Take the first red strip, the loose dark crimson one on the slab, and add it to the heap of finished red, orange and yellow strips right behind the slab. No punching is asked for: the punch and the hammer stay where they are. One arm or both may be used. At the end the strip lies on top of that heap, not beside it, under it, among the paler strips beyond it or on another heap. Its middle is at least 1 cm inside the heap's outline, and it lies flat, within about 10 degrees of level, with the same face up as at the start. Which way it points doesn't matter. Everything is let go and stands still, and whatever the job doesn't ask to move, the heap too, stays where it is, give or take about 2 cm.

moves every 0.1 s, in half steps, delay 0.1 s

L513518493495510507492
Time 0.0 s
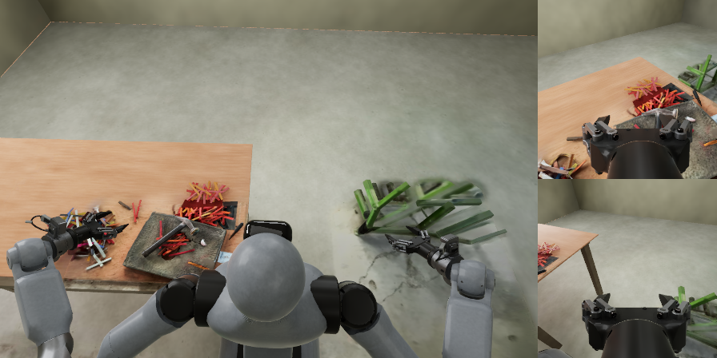C556 R615752360470560574593503536090e609720220 L364750369541560569584504447090e380720242

L528536486490518512492
L551562478483532519479
L561580470478542525483e476434513
L575594465473548530470e470422524
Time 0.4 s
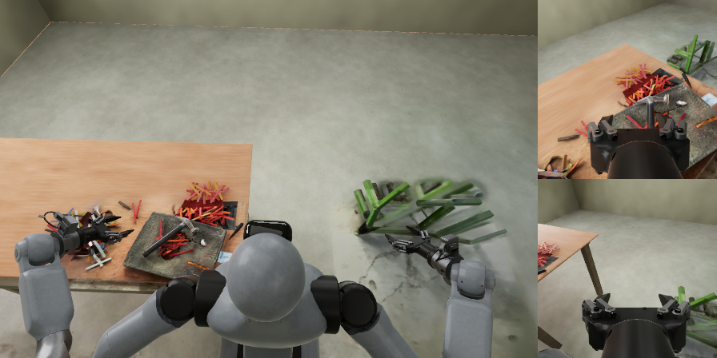C556 R615752360470560574593503536090e609720220 L370759366544569557574509433075e378717243

L578604459470552532479
L578598461471550530471
L572590464475546527481
L562572472480538522479e475456548
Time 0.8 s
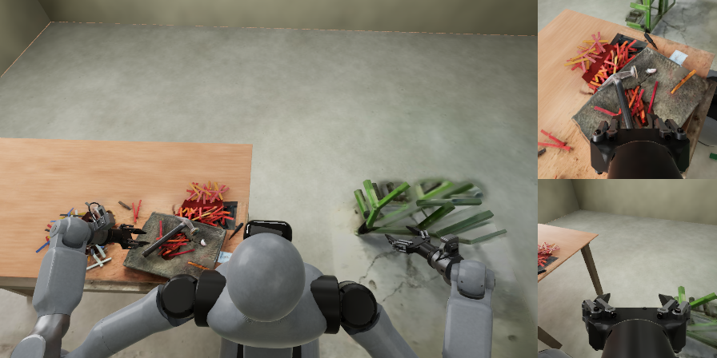C556 R615752360470560574593503536090e609720220 L384778359540588527545507411042e372705250

L552558476483532518488e478460547
L531538482490520512490
L520522490493512505495
L509512492496506503500
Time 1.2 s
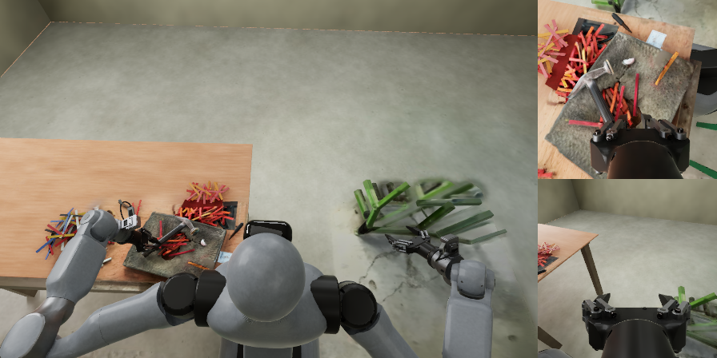C556 R615752360470560574593503536090e609720220 L392788355534593511527502404025e368699258

L504504497
hold
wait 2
L525516503494504503500
L551530509489508506500
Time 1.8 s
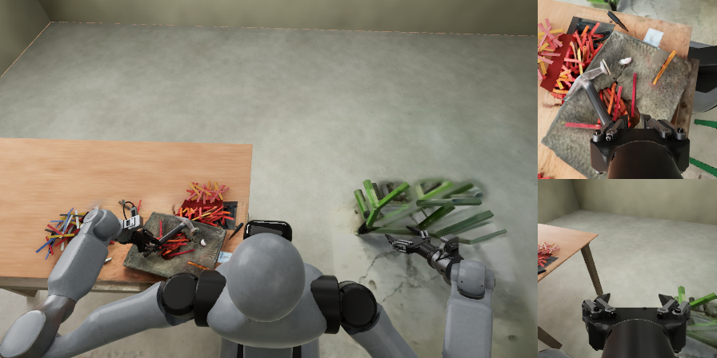C556 R615752360470560574593503536090e609720220 L393789355533594509525501403023e367699261

L582548513485516507500
L594560514481518510500
L585562510481518510500
L569558509485516509500
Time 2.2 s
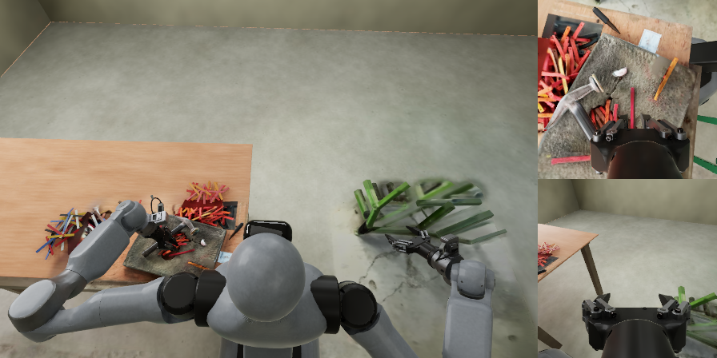C556 R615752360470560574593503536090e609720220 L409799358527596496516492402023e364698278

L542546504491508506500
L525534501
L508522500
L504514499
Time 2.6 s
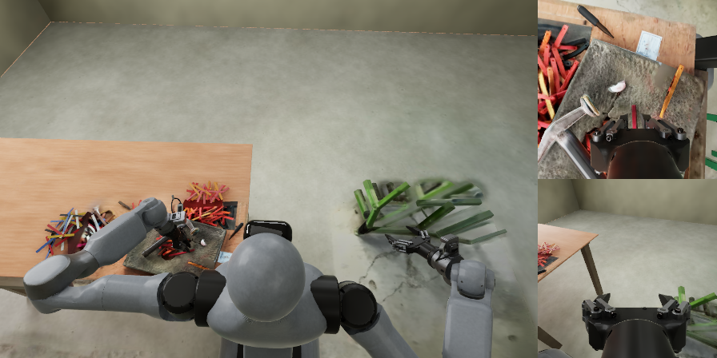C556 R615752360470560574593503536090e609720220 L417807360524597490511488401023e363698293

L500506500
hold
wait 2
L500504500500498498491
L500506500500498498491
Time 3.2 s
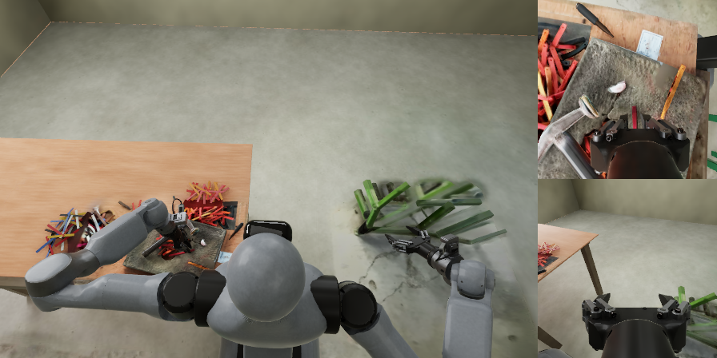C556 R615752360470560574593503536090e609720220 L417808360524597490511487401022e363698294

L500504500500500500479
L500502500500500500484
L500502500500500500492
L500500500500500500493
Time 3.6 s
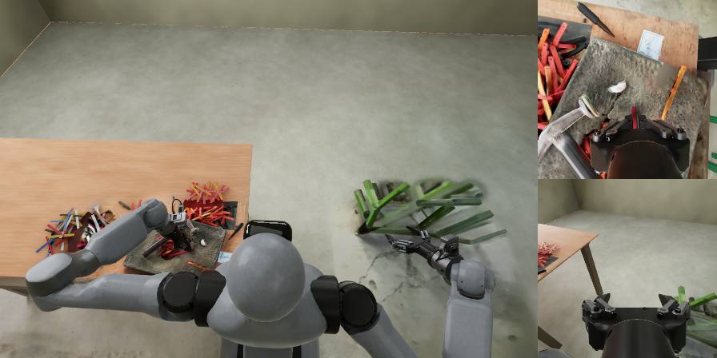C556 R615752360470560574593503536090e609720220 L417809360524597490511487401008e363698294

L500500500500500500493
hold
L500482502502506502493
L503462504502510502493
L518438529507524505493
L528426550511536506493
L548438580514546508493
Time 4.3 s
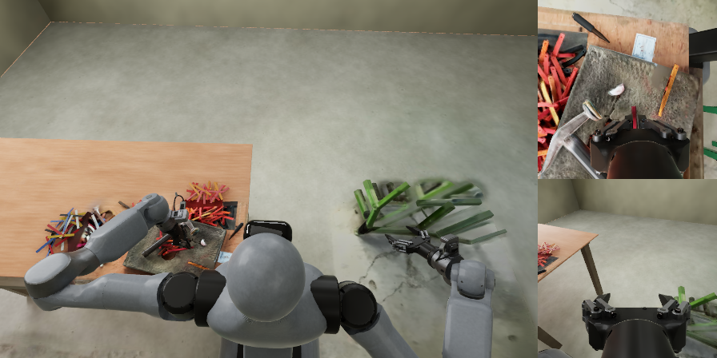C556 R615752360470560574593503536090e609720220 L418801362520597489500489401008e363698297

L556458599514550510493
L562484608514552510493
L560504609514550510493
L554524600512548508493
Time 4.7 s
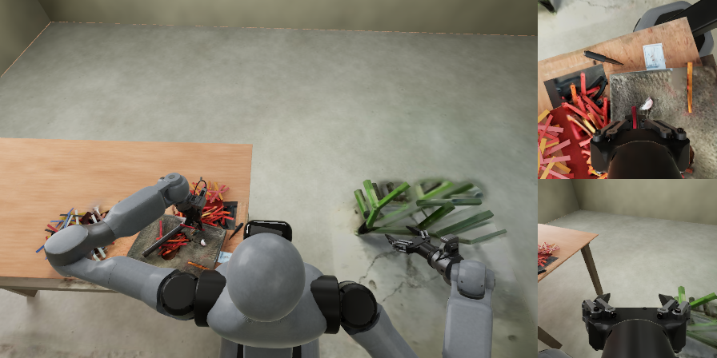C556 R615752360470560574593503536090e609720220 L430795381511599493465497406008e368697317

L550538590512546508493e555484608
L536546570507528507493e549488586
L525546554503514506493
L513540536
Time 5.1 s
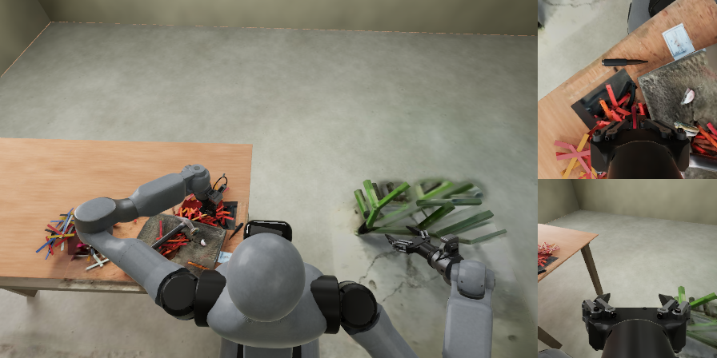C556 R615752360470560574593503536090e609720220 L440802398505600498441501419008e377696337

L508532521
L502520512
L501512506
L498506502
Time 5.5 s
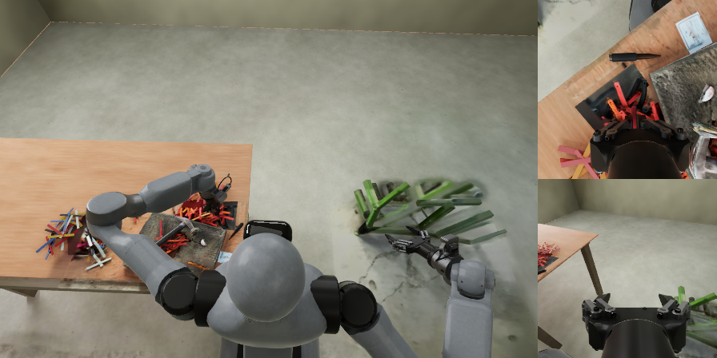C556 R615752360470560574593503536090e609720220 L442808402504600498440500420008e381698343

hold
hold
hold
L500498502500500500517
L500498502500500500517
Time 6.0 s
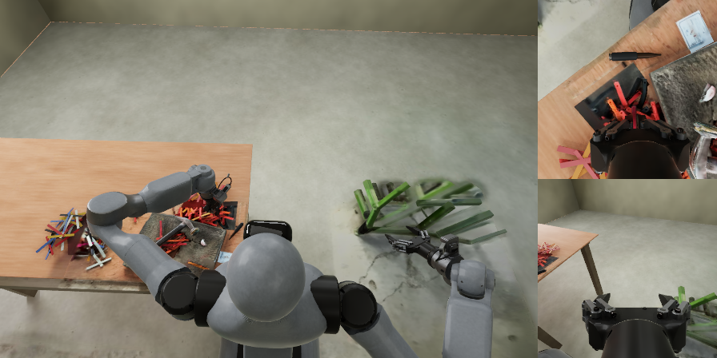C556 R615752360470560574593503536090e609720220 L442809402504600498440500420009e381698343

L500496500500500500524
L500494500500500500514
L498472500500500500522
L494452501500500500517
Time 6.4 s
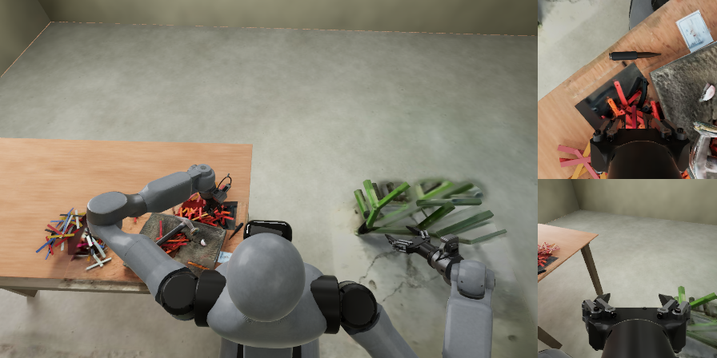C556 R615752360470560574593503536090e609720220 L441807401503600497440500420037e381697342

L481428510502500498525
L468418512502500498517
L453424519502500500525e482462471
L449436520502500500517e487464474
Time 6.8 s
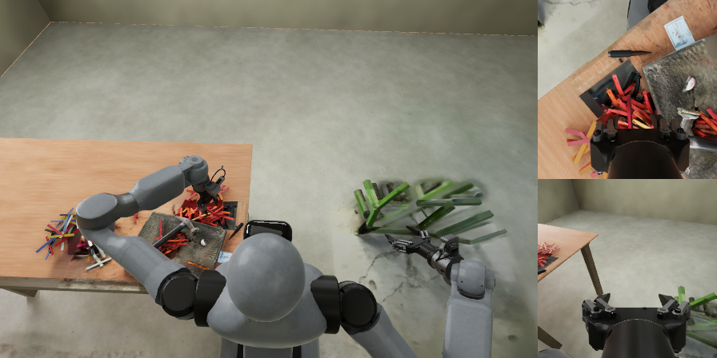C556 R615752360470560574593503536090e609720220 L436795403504600497440500420062e378694338

L450456516500498500525
L461472510500498500517
L480488504500498500511
L492496502
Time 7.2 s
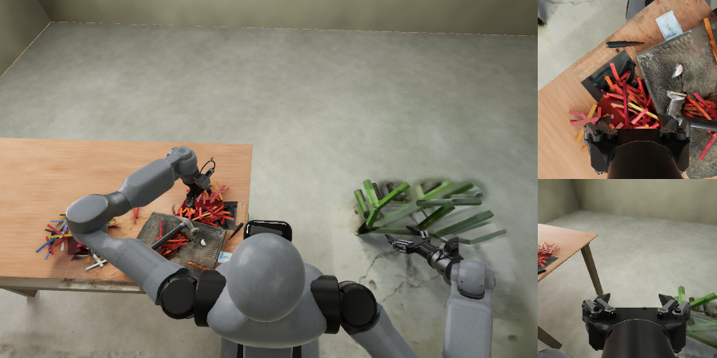C556 R615752360470560574593503536090e609720220 L428787406504600498440501420088e376689335

hold
hold
hold
hold
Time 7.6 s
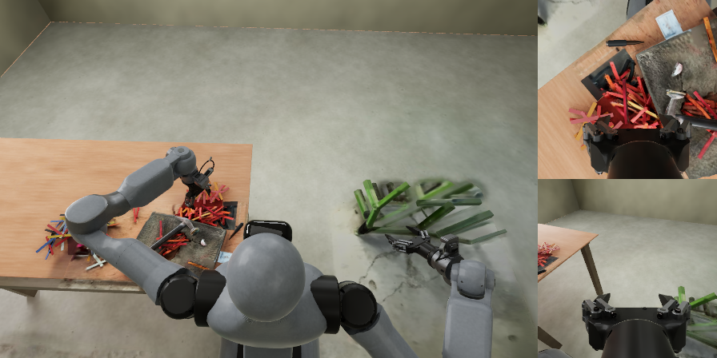C556 R615752360470560574593503536090e609720220 L428787406504600498440501420089e376689334

hold
hold
hold
hold
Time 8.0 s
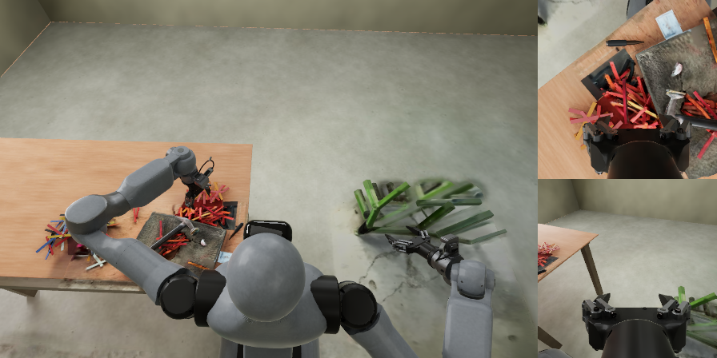C556 R615752360470560574593503536090e609720220 L427787406504600498440501420089e376689334

hold
hold
hold
hold
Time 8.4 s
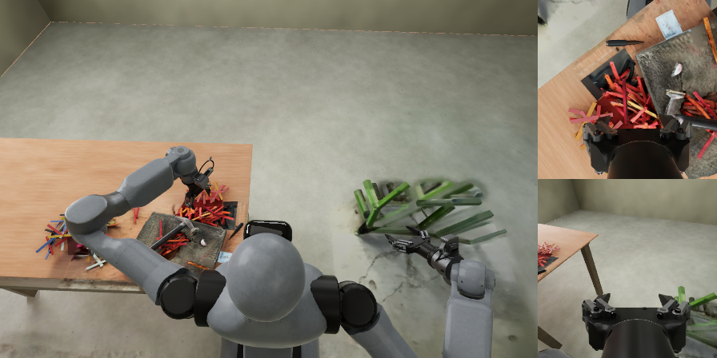C556 R615752360470560574593503536090e609720220 L427787406504600498440501420089e376689334

done
